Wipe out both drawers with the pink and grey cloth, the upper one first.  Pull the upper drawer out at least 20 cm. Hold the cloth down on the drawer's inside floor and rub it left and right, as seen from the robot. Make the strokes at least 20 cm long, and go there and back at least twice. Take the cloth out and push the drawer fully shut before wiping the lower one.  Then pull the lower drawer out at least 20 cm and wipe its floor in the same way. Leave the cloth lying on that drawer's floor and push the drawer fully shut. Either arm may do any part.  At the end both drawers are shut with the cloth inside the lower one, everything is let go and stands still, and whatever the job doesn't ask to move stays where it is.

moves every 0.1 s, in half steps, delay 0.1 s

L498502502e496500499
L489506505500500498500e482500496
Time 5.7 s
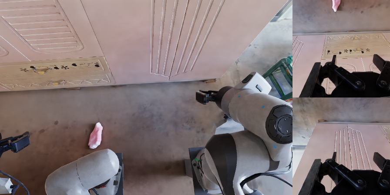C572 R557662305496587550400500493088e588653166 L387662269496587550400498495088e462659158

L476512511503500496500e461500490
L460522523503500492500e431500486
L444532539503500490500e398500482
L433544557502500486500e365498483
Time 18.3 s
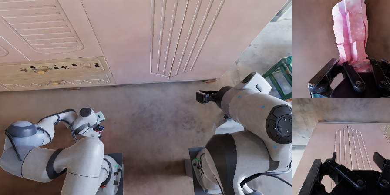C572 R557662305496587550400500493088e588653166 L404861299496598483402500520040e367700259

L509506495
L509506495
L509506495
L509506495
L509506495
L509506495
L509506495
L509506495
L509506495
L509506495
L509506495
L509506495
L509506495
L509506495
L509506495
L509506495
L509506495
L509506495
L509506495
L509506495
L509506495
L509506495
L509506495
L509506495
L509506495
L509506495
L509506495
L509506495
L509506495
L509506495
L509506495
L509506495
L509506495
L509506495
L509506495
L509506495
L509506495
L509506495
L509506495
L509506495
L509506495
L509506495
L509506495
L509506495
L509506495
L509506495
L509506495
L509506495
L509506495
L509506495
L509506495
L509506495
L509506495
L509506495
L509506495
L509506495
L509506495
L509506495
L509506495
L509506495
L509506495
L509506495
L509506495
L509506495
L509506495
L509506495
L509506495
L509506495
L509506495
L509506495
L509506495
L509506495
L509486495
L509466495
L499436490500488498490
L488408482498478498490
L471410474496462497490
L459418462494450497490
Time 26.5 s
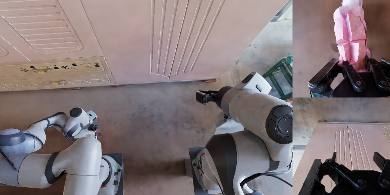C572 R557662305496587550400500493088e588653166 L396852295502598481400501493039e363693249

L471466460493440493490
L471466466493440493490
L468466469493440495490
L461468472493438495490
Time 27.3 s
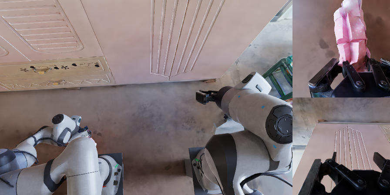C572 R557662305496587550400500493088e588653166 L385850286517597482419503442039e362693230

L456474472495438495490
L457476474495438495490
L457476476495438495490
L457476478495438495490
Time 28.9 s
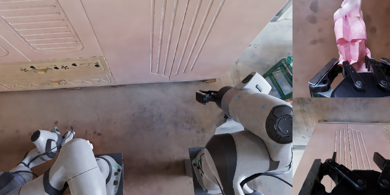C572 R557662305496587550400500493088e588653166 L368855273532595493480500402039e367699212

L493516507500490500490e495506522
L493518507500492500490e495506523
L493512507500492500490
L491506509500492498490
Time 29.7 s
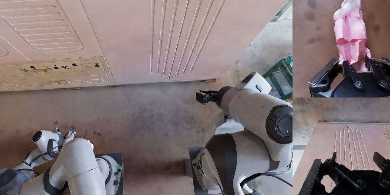C572 R557662305496587550400500493088e588653166 L368858274532595493481499402039e367701214

L493496505
L496498501
L498498500
L498496498
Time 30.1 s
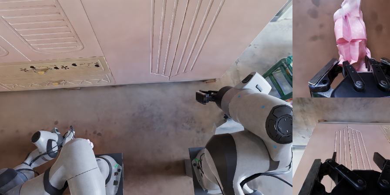C572 R557662305496587550400500493088e588653166 L367858275533594495485500401039e367701214

L498496498
L498496498
L499496496
L499496496
L499496496
L499496496
L498496498
L500496498
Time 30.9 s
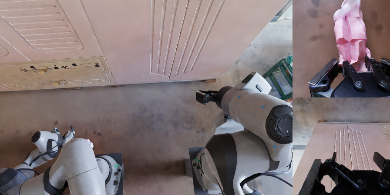C572 R557662305496587550400500493088e588653166 L367858275533594495484500401039e367701215

hold
L502496500
L504498501
L504498501
L504498501
L502498498
L502498498
L502498498
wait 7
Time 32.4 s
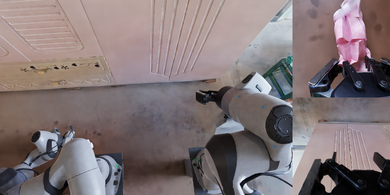C572 R557662305496587550400500493088e588653166 L367858274533594495484500401039e366701215

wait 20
L500500502500500500540
L500498502500500500540
L500500502500500500540
L500500502500500500540
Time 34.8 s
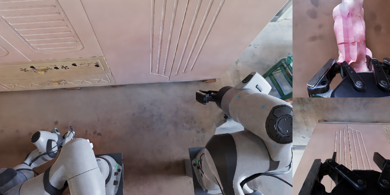C572 R557662305496587550400500493088e588653166 L367858274533594495484500401053e366701215

L500478502500500500529
L500456502500500500516
L500414502
L500378500498500502500
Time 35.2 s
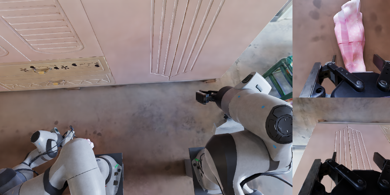C572 R557662305496587550400500493088e588653166 L367856275533594496484501401088e366698214

L504354501497500506500
L510342501495500507500
L516340504494500511500
L517342508494500513500
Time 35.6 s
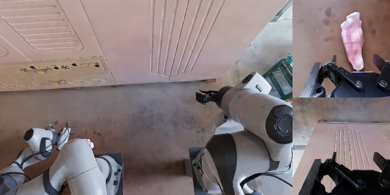C572 R557662305496587550400500493088e588653166 L367837279531595499485504401088e365684210

L517346510494502513500
L512350512494502515500
L509352511494502515500
L507354509494500515500
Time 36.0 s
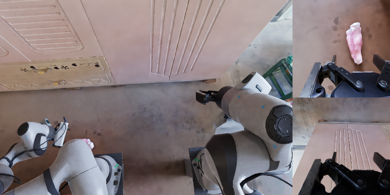C572 R557662305496587550400500493088e588653166 L370815284527596500485504401088e366664209

L507354509494500515500
L507354507494500515500
L507352507494498515500
L505352507494498515500
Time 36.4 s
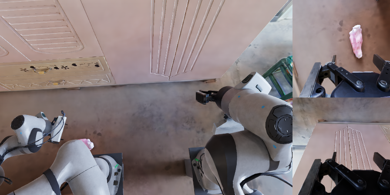C572 R557662305496587550400500493088e588653166 L372793289521598501484504401088e372647208

L503354508494498517500
L501356508494498517500
L499356510494498517500
L497358510494500517500
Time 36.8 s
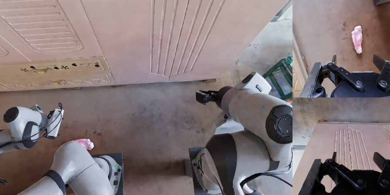C572 R557662305496587550400500493088e588653166 L374771293515599502485504401088e383629207

L494358511494502517500
L492360513496502518500
L487402506496502514500
L483442504499502508500
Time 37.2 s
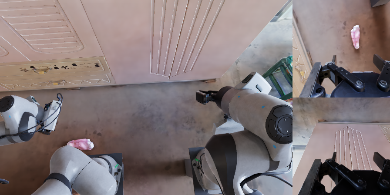C572 R557662305496587550400500493088e588653166 L377751296508600499485501401088e397616205

L481474503
L481484507
L479484509
L476484511
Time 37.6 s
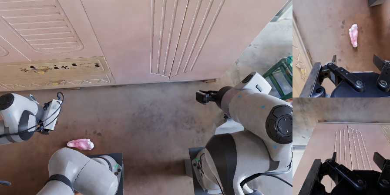C572 R557662305496587550400500493088e588653166 L377748295506600498485499401088e402614204

L476484511
L478486511
L486488510
L495492507
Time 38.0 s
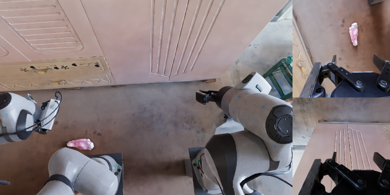C572 R557662305496587550400500493088e588653166 L375746296505600499484499401088e402614204

L501496506
L505500505
L506500503
L506500503
L506500503
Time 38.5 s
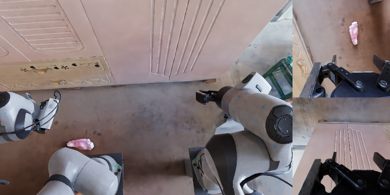C572 R557662305496587550400500493088e588653166 L374746296505600499484499401088e402614204

L504502503
hold
hold
hold
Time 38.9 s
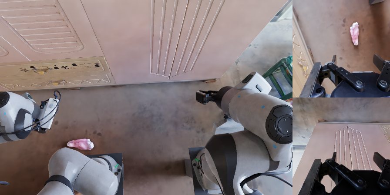C572 R557662305496587550400500493088e588653166 L374745297506600499484500401088e401615203

hold
hold
hold
hold
hold
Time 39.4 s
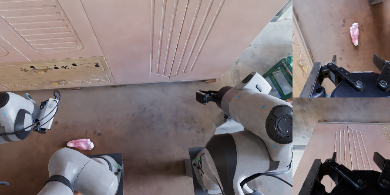C572 R557662305496587550400500493088e588653166 L374746296506600499485500401088e401615203

hold
L498500500e504496503
L494496497e508494503
L487490494e516488504
L479482489e525482508
L468472483498498502500e537474511
L459464478e548464517
L452458471494498503500e559456528
